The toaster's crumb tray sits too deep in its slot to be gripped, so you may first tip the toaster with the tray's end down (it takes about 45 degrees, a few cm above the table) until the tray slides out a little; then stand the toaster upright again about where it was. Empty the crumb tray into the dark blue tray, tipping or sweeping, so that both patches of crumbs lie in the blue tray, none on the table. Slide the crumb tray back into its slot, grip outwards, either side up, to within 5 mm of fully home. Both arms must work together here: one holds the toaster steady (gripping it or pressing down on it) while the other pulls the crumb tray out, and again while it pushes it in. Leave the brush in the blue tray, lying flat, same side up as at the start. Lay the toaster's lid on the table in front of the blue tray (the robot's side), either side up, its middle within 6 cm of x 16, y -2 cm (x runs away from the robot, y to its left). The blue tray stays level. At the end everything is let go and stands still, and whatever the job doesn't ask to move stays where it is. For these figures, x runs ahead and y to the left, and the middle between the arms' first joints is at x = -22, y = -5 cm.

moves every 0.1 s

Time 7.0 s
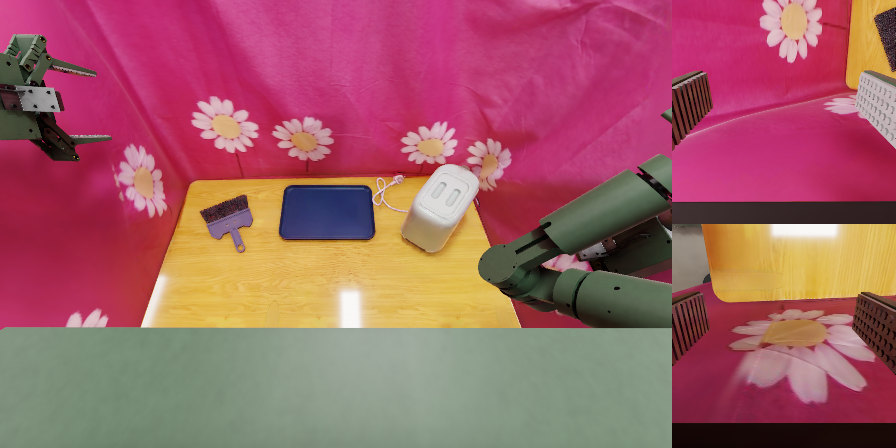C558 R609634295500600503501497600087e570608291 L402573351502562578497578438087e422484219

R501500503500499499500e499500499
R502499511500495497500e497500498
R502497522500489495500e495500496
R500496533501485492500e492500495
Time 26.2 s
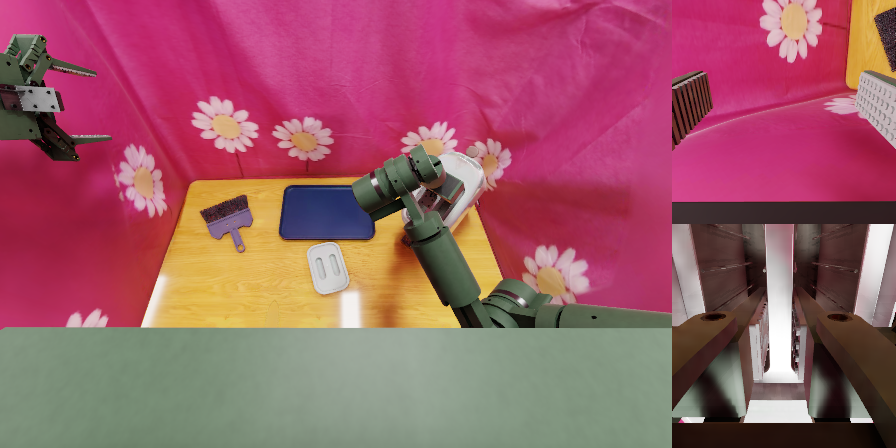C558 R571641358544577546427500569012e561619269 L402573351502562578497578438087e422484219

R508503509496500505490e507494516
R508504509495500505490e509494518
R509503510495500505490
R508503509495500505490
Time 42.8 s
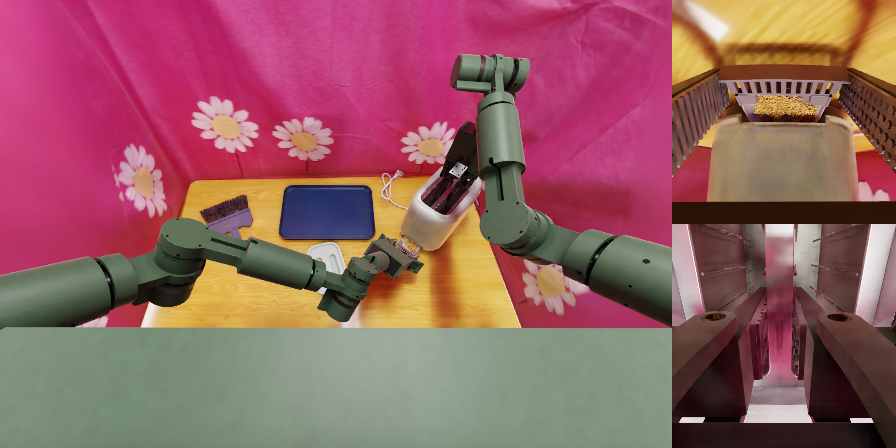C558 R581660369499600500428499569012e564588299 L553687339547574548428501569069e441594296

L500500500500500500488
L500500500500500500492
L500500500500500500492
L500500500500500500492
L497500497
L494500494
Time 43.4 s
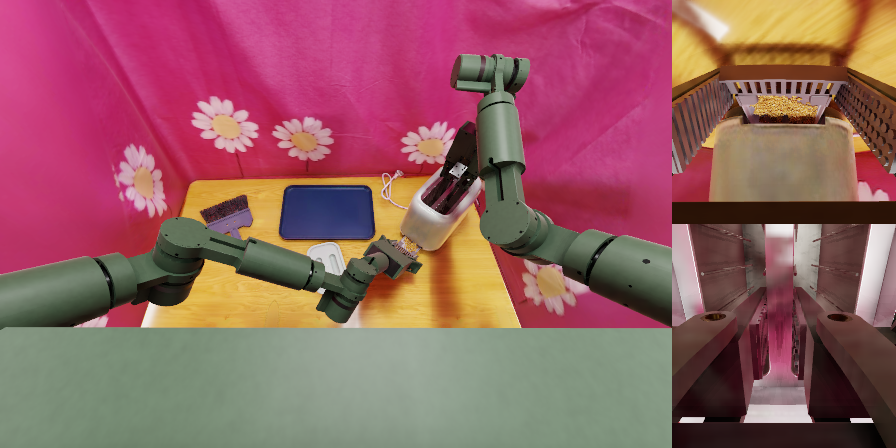C558 R581660369499600500428499569012e564588299 L552687338547574548428501569067e440594296

L492500492
L491500491e494497505
L491500491e495497505
L491499491
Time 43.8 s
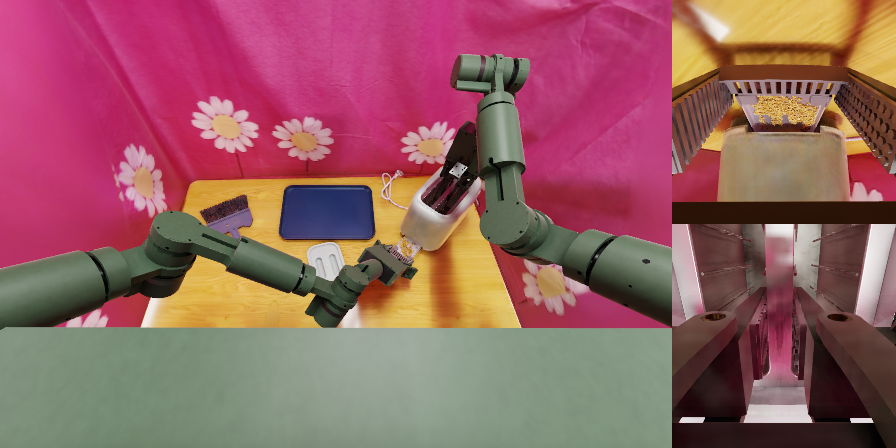C558 R581660369499600500428499569012e564588299 L548687334547574548428501569067e437594299

L491500490
L491500491
L491500491
L491500491
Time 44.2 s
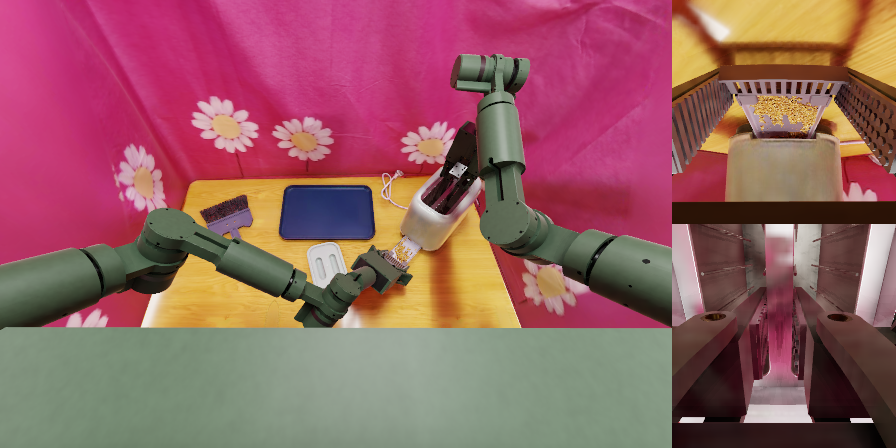C558 R581660369499600500428499569012e564588299 L544687330547574548428501569067e434594300

L490500490
L491500490
L491500491
L491500491
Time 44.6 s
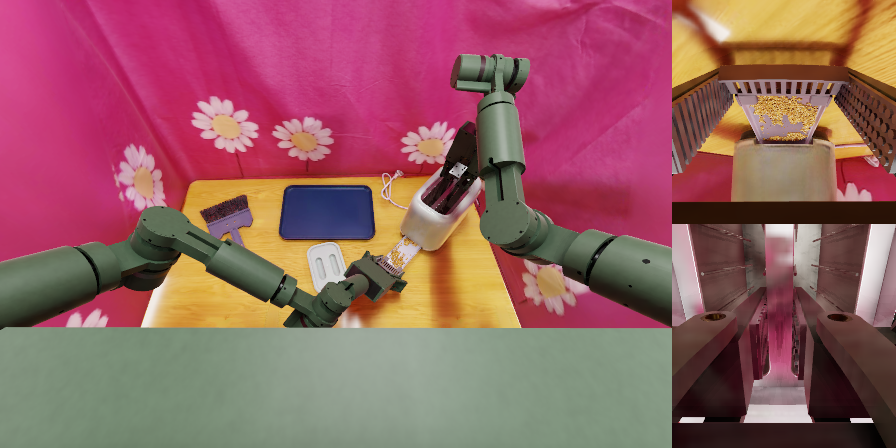C558 R581660369499600500428499569012e564588299 L540687326547574548428501569067e430595302

L491500491
L491500490
L491500490
L491500491
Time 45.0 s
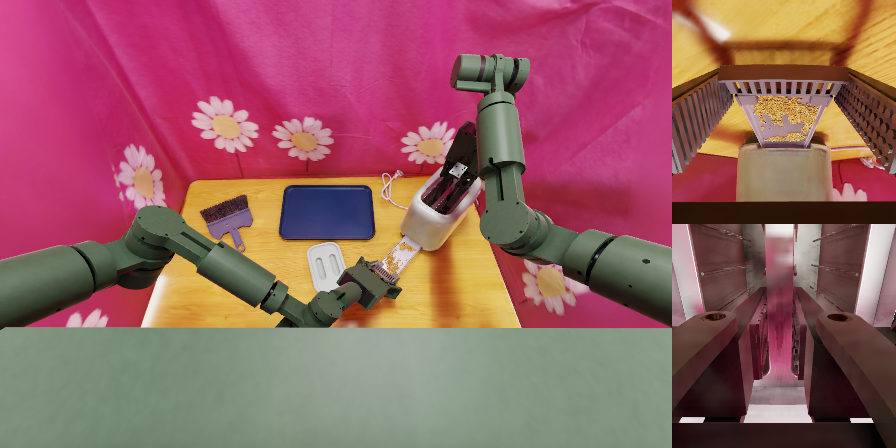C558 R581660369499600500428499569012e564588299 L536687321547574548428501569067e428595302

L492500492
L492500492
L493501493
L494501494
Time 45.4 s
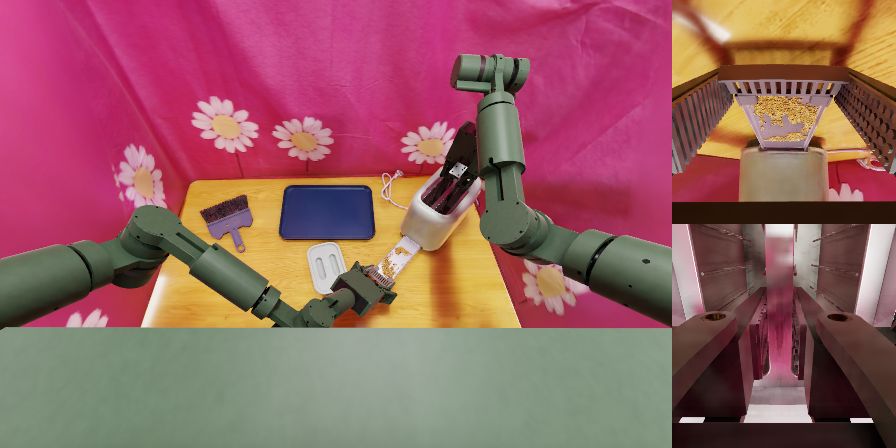C558 R581660369499600500428499569012e564588299 L532687318547574548428500570067e426596303

L495500494
L495500494
L497500497
L497498497
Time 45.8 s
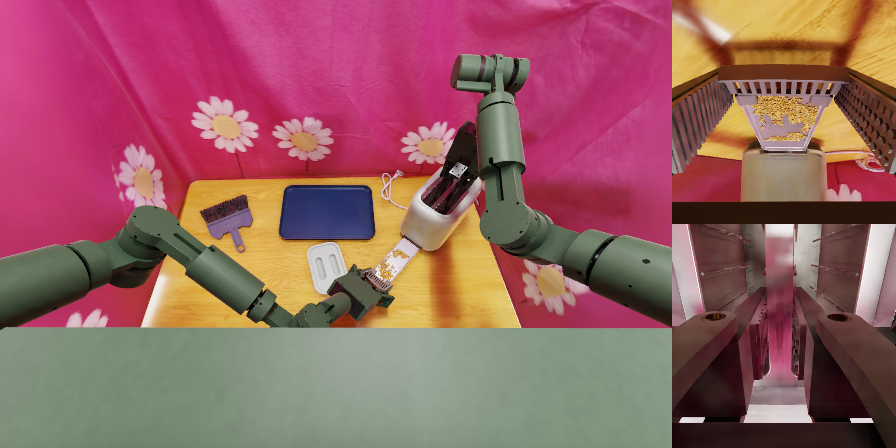C558 R581660369499600500428499569012e564588299 L530687316547574548428501570067e424596303

L496495496
L498491498
L500487500
L500486500
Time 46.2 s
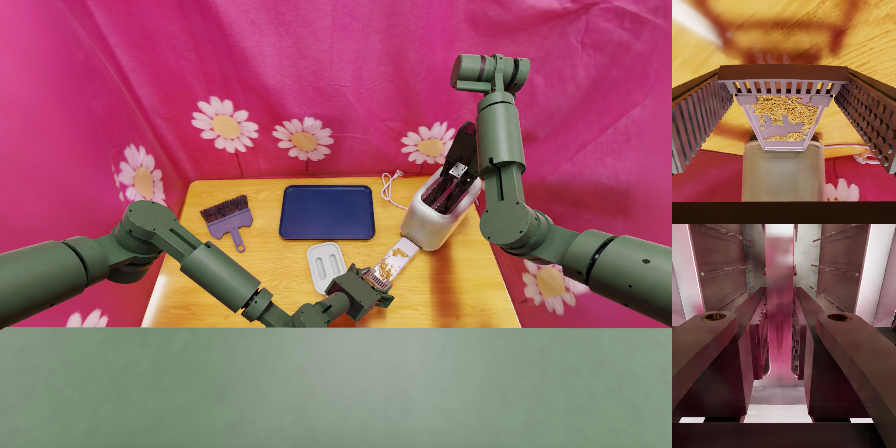C558 R581660369499600500428499569012e564588299 L530682315547574548428501569067e424594304

L500491500
L500497500
hold
hold
hold
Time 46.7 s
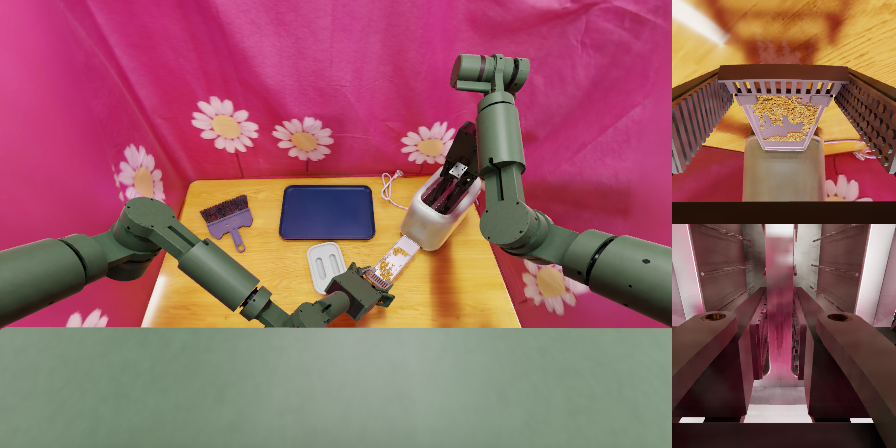C558 R581660369499600500428499569012e564588299 L530681315547574548428501569067e423592306

L473502520504497506490e494491506
L410501563512489517490e477470518
L366489590517484523490e464453525
L389481572514487518490e469458518
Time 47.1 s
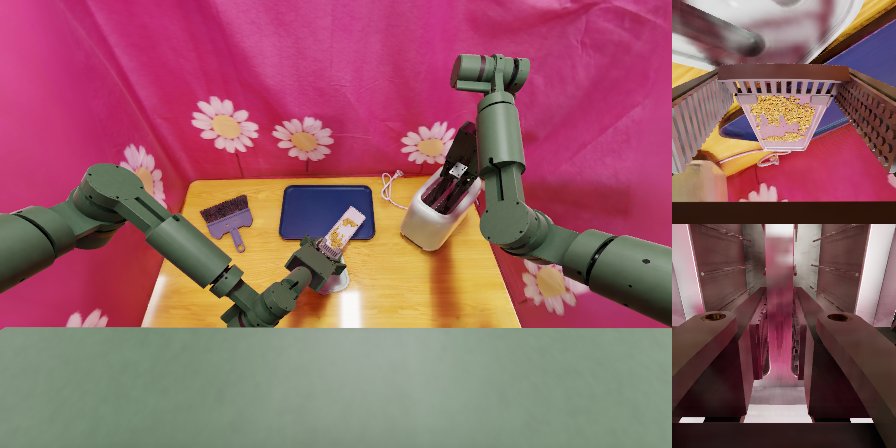C558 R581660369499600500428499569012e564588299 L490679342519572567421471554066e415581312

L453489530506494507490e487482507
L492497506
hold
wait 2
L497501505502501502490e501501500
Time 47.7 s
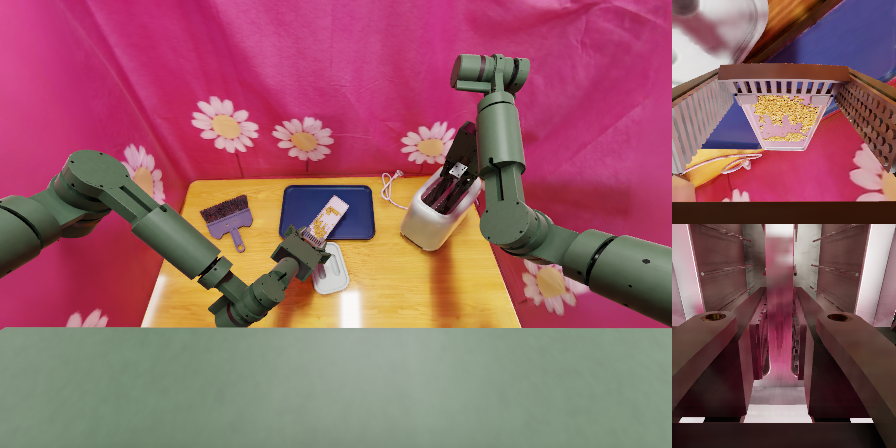C558 R581660369499600500428499569012e564588299 L483677347515570570421465551066e412577313

L490502520508506508490e501502499
L481502538516512517490e502505498
L475498551523517524490e503508497
L476492556528522530490e503509496
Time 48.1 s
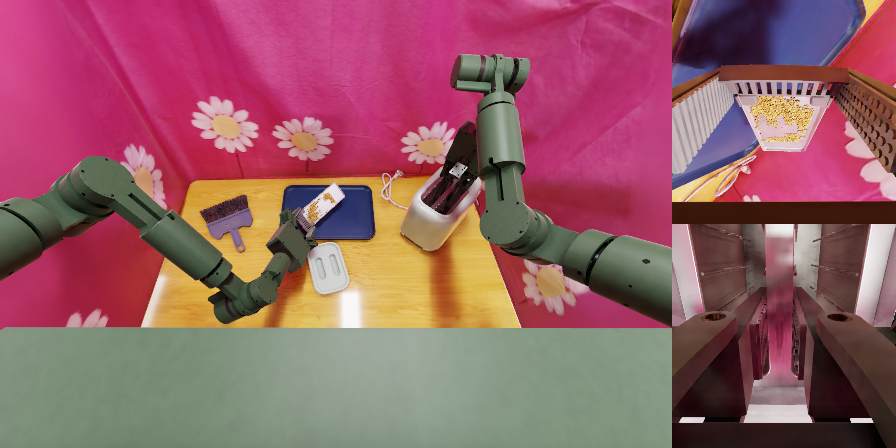C558 R581660369499600500428499569012e564588299 L475676365514551585449430550067e413580312

L480484556532525535490e503511496
L491478548534527537490e502512495
L501475535534527538490e502512495
L511476521532526537490e501510495
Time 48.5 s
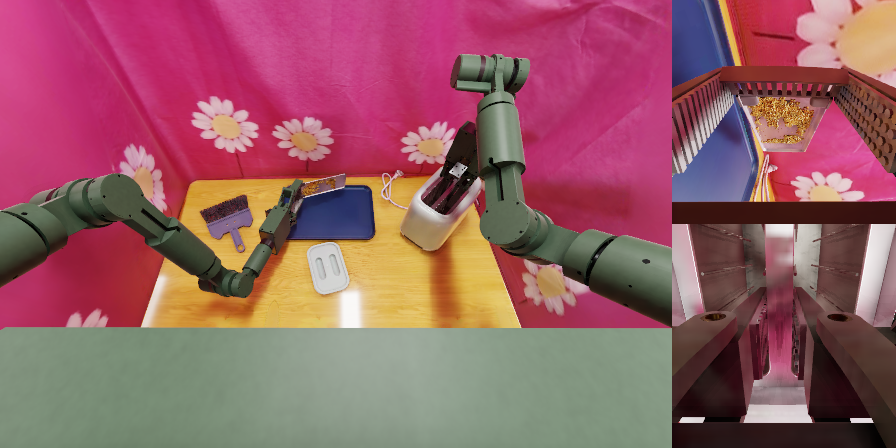C558 R581660369499600500428499569012e564588299 L473666384533515593514402511066e414585310

L517480511530525534490e501510496
L518486501527522528490e500509496
L515492495520516520490e500508496
L510497495511509512490e500503498
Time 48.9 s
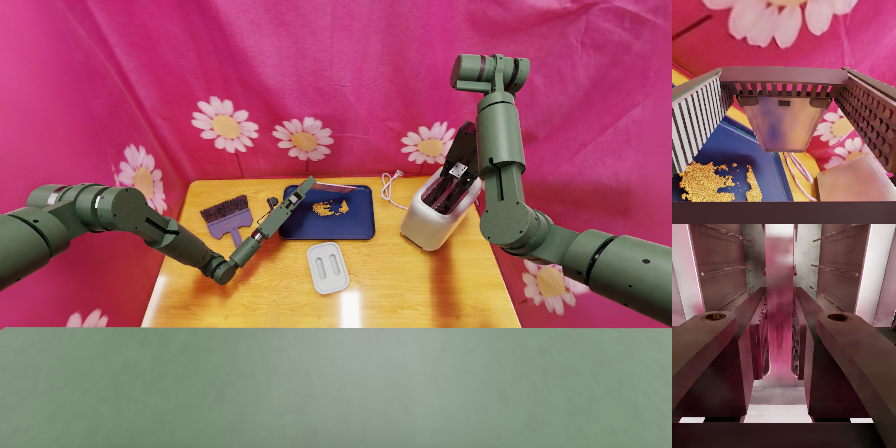C558 R581660369499600500428499569012e564588299 L480661385557500582546417468066e414588309

L504499498504503504490e500501499
hold
hold
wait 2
L500501500497498498490e501498500
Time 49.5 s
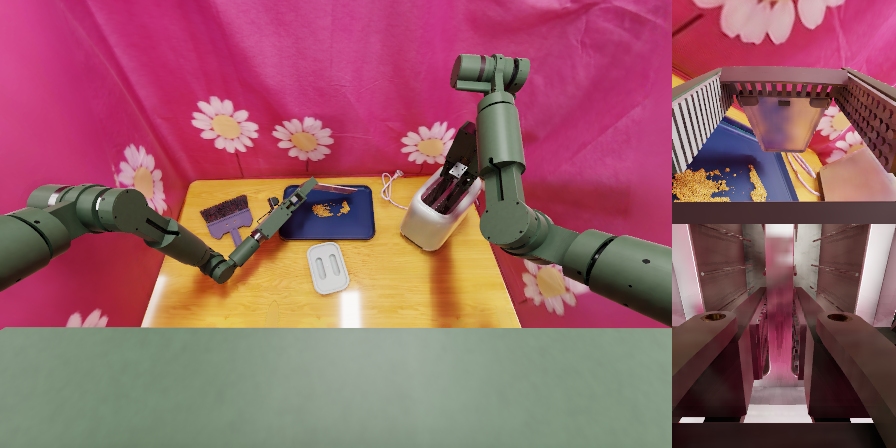C558 R581660369499600500428499569012e564588299 L480661384557499582547418466066e414588309

L503504498490494491490e505495501
L507509493481489482490e510493501
L512517483472486475490e514489501
L520522469466484471490e516486501
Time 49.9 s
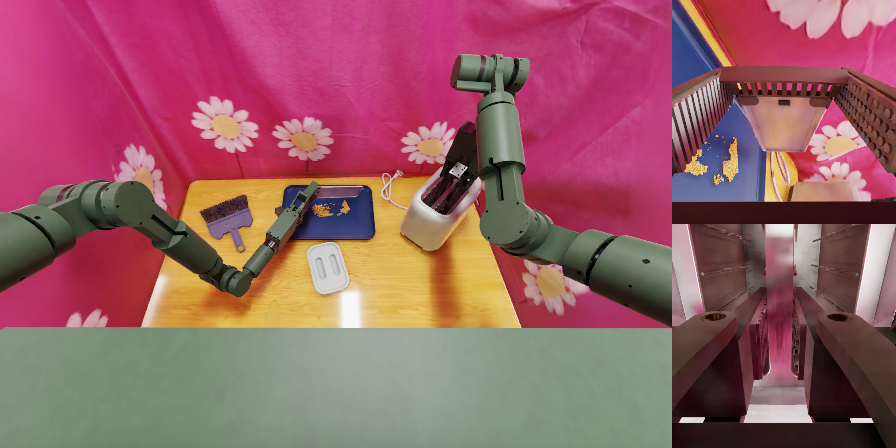C558 R581660369499600500428499569012e564588299 L484667378543515589521402506066e419584309

L528524453463482469490e517485501
L536523436460482469490e518485500
L540519423461484471490e517484500
L541511418464486475490e516487498
